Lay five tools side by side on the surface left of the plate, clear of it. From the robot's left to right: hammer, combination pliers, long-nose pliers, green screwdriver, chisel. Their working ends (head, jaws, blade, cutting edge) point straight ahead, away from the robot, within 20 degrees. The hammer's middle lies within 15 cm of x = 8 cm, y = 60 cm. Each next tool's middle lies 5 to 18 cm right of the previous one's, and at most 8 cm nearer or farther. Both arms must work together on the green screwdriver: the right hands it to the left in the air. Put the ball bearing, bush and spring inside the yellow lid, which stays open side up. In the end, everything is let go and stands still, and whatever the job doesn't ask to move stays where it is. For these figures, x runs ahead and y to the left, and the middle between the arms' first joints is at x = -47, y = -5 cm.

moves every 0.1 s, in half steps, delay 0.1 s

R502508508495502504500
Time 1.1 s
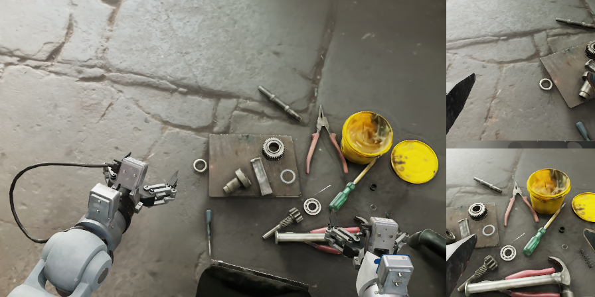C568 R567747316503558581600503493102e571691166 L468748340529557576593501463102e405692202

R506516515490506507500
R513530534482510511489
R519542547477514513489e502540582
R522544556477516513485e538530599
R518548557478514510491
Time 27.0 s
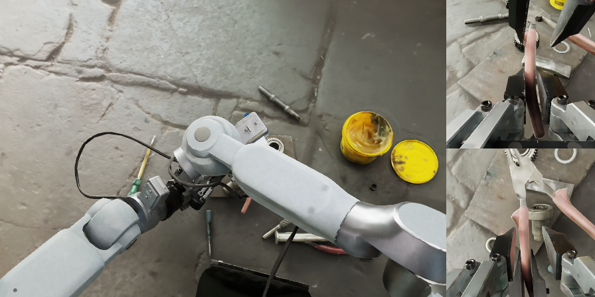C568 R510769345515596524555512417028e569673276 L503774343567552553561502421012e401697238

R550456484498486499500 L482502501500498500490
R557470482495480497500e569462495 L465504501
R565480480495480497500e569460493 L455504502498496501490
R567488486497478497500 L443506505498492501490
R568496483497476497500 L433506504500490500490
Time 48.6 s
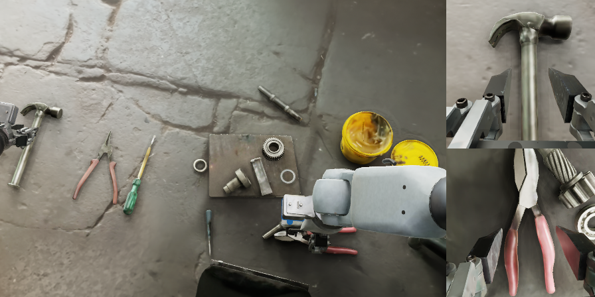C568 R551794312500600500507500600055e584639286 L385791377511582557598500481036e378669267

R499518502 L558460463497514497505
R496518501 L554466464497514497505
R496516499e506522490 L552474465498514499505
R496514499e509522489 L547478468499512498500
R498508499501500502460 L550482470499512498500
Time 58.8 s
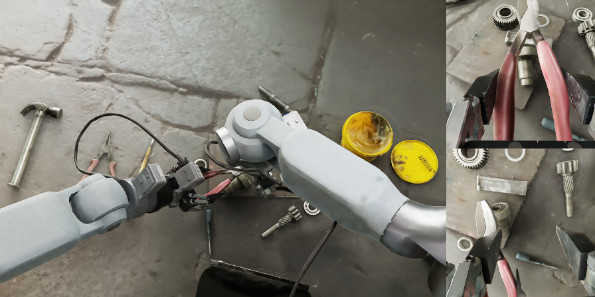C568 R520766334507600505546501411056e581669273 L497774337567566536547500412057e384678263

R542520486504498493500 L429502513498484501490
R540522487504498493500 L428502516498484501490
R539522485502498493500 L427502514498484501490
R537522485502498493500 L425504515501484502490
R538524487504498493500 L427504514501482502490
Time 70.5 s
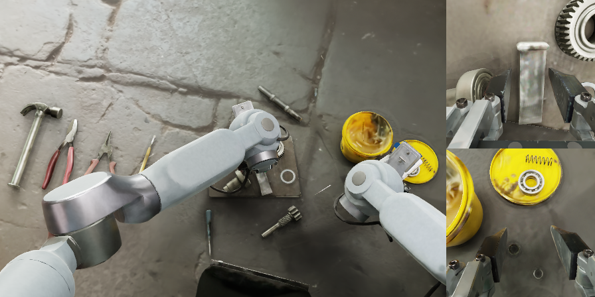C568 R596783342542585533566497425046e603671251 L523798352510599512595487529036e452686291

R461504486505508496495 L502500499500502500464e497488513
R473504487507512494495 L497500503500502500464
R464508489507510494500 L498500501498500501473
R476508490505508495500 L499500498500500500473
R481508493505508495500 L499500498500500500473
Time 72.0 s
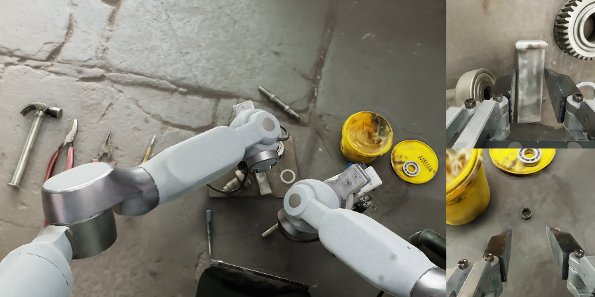C568 R583787338555576534552500415036e590681254 L523798352510599512595487528028e451684294

hold
hold
hold
L498476499
L496450499
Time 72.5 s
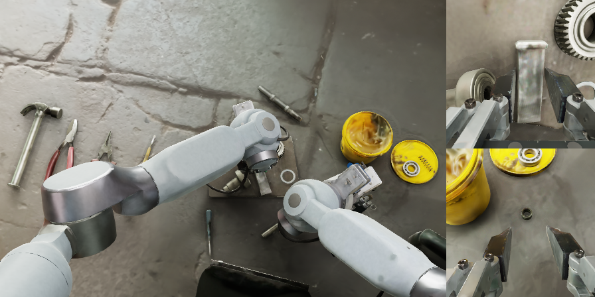C568 R583787338555576534552500415036e590681254 L522798352509599512595488529028e449683294

L491432498498508492490
L489426497494518485490
R512514507 L468434496496528487490
R522528513 L463440496499534488490
R528534511 L464454489500538492490
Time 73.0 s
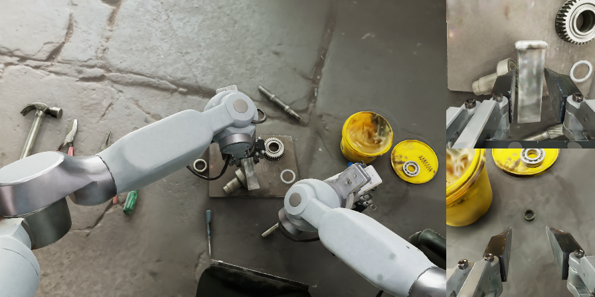C568 R584788339555576535553500415036e589681254 L515784351517598506597482516028e433681297

R525532510 L462464492502540493490
R521526509 L462476492505542495490
R518524505 L461482494506540498490e449452525
R516522504 L464486491506540498490e458446528
R514520504 L463488494508542500490
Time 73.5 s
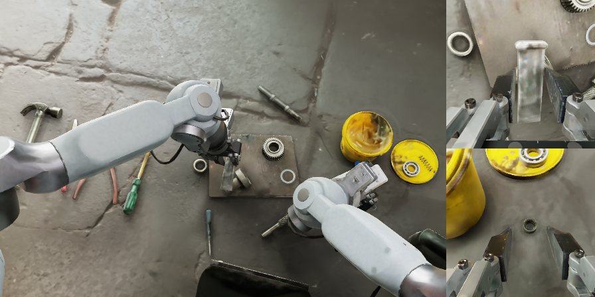C568 R589795342555576534553500415036e586683255 L505778348523597501595477481028e418672300

R514516504 L461494494506540500490
R511516503 L463496494507542502490e490406553
R509514502 L460496499509542504490
R508512500 L460500497509540504490
R504508501499500502463 L465502493507540502490e502448522
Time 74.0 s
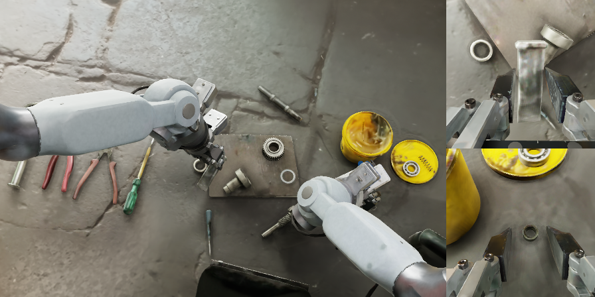C568 R592799344556576534552500415036e583684256 L496777347524597499582480446028e413654309

R502504499499500502463 L467502495507540502490e506450521
R499502498500500500475 L466502499507540502490
R501500498500500500486 L470504496507540502490
R501502498500500500486 L472506495507538502490
R501502498500500500486 L474506497507538502490e522456521
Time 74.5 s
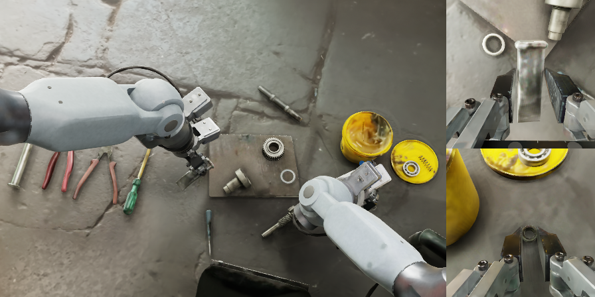C568 R592799344555576534553500415015e583684256 L488778345521598496558484420028e413645313

R502476499 L476508494507540502490e531454522
R503448503 L471508500507542504490
R506428515501494502490 L470510498507540504490
R502424522501486504490e559472480 L475510499507538504490
R510430520499484502490e556474476 L477510500507538502490
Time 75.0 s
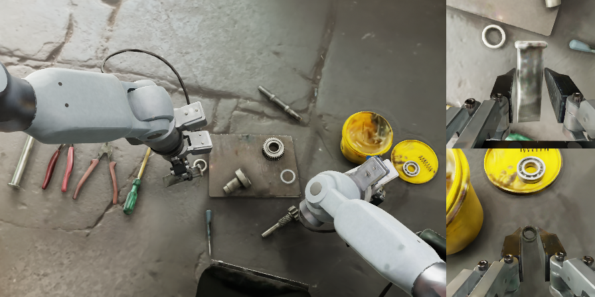C568 R594790344554577535555499416015e590680254 L482781343518598495526490404028e418637317

R510438520499486504490 L479510500505540503490e528480511
R513444523501488502490 L480510501505538505490e530484510
R518448526502488501490 L480510503507540504490
R518456528501488502490 L482510501507540502490
R523458529501488502490 L484512500505538503490
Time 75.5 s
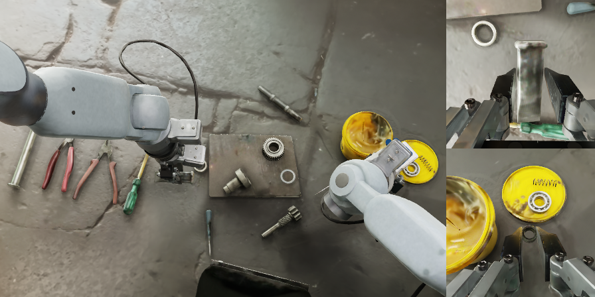C568 R598778348549578539563499423015e601674251 L478784342514599494494495400028e423634318

R526460534502490501490 L486510502505538505490
R530466533502490499490 L487510504505540505490
R532478535500490500490 L488508503503540503490
R537486537500490500490 L489510505503538503490
R543502534502490499490e500500500 L490508507505538505490
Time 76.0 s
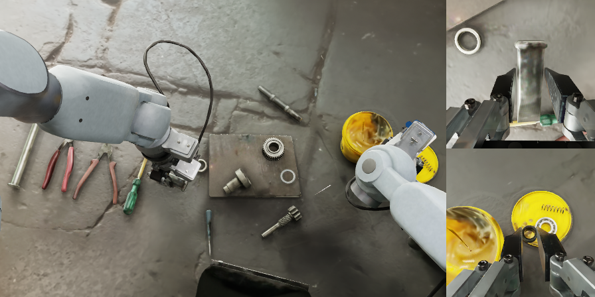C568 R604770356543579544572500430015e606669251 L474787341509599493456498410028e430633320

R542514532502490499490e494506502 L491508505504540505490e515504502
R535532521500492500490 L494508502503540503490e515506500
R529538521499490498490 L499510502502538501490
R521544515499490498490 L496510499501540504490
R521546509499490498490 L492510502501540504490
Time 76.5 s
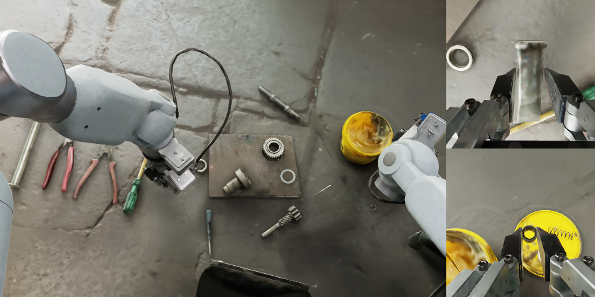C568 R612775364538578550578501438015e604669252 L472789341503600493427498432028e435634320

R516544504498490499490 L495510504501538504490
R513542501498490499490 L495508505501538504490e512510499
R509536502499490498490 L497508503501540504490e508512498
R508536500501490498490 L499510498499538504490
R508532500501490498490 L504510499499538504490
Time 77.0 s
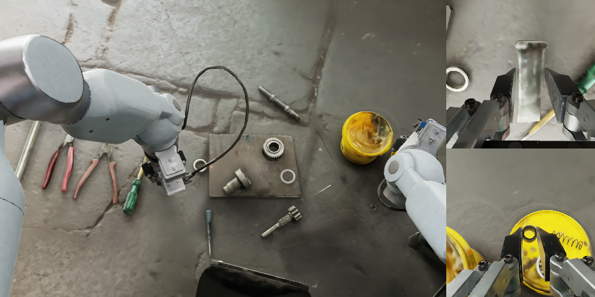C568 R614785366534577553584501446015e600672254 L469791341497600493408494462028e440635320

R508528498499490498490 L501508502499540504490
R506524500499490498490 L496508501499540504490e506512498
R504522499501490498490 L496508501497538505490e501514498
R501522498501490498490 L503508497497536503490
R503520497500492500490 L504506501497538503490
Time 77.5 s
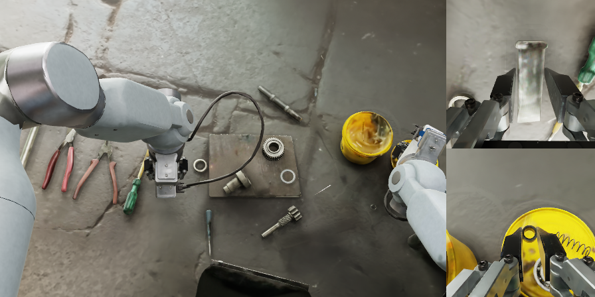C568 R615791367530577557588500453015e598674255 L468793341490599494401490494028e444637320

R504520499 L500512500497536503490
R504520499 L497516503497532503490e498524494
R501518498 L498514499497520503490e486526496
R502512499 L504514499
R504510501 L506514500
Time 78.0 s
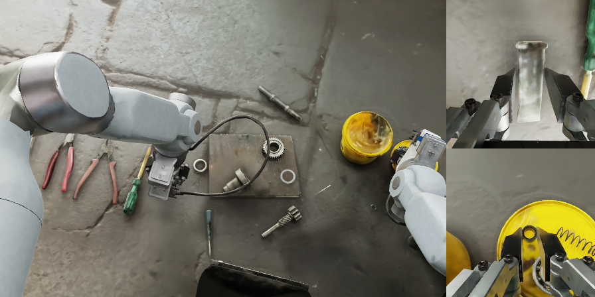C568 R615796366528577558590501456015e594676256 L468796341485599494403487523028e446641319

R500510500 L502516501
R500510500 L504516499e486522494
R502510499 L504514501e482522495
R502506499 L504508499
L504502501
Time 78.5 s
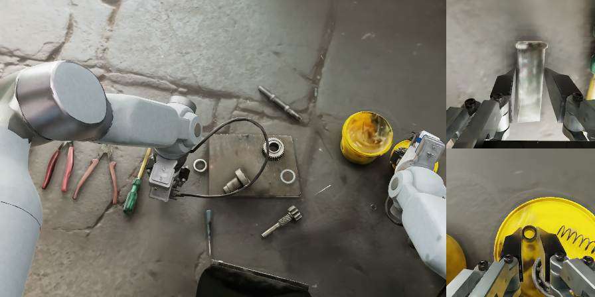C568 R615798366528577558590500456015e592677257 L468799341486599494404487523028e444645318

hold
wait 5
R498500501500500500514 L502500499500500500520
R498500501500500500511 L502500499500500500520
R500500500500500500509 L500500500500500500518
L499500498500500500506
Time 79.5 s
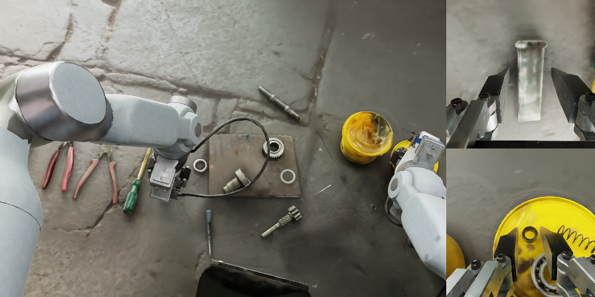C568 R615798366528577558590500456024e592677257 L468799341486599494403488523044e444645318

hold
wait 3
R499474498 L502474501
R499450496 L502448501
R493426498493498504512 L506424507502500499506
R479418500484498511512 L509416502499500498506e460436511
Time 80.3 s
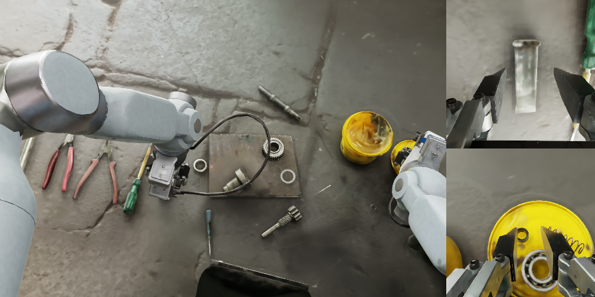C568 R617793364529578556590499456026e598674254 L468793341485599494404487523047e442640319

R480420503483498513520 L510426499499500498510e460446507
R483432505481498514514 L510438499499500498508
R489448499480500512520 L510450497499502498511
R495452504480500510514e507476517 L506458500499500498508
R496458501480500510519 L504462499500500500510
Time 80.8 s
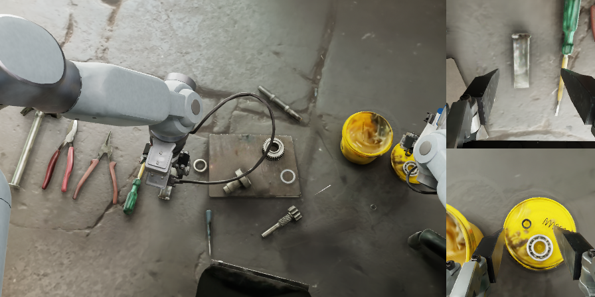C568 R613779361520589540590499457053e607663254 L468777341486599494403487523062e435628321

R497460503482502511513 L504464499500500500507
R499474504491500505508 L504478499
R502486508 L502490501
hold
hold
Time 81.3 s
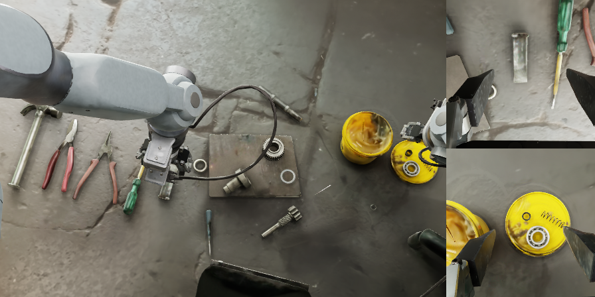C568 R613773361516594531590499456069e607660257 L469772341486599494404487523070e433623321

hold
hold
hold
hold
hold
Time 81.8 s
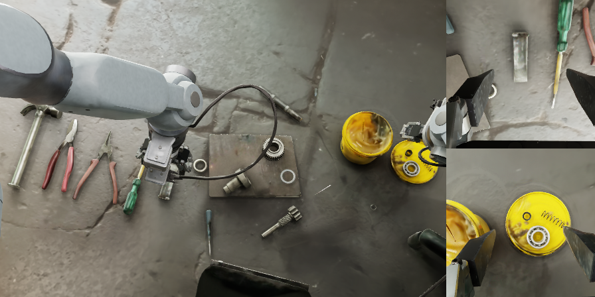C568 R613773361516594531590499457069e607660257 L469772341486599494403487523070e433623321

hold
hold
hold
hold
hold
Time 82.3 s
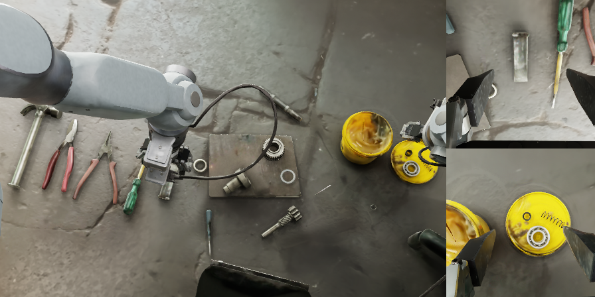C568 R613773361516594531590499457069e607660257 L469772341486599494403487523070e433623321

done
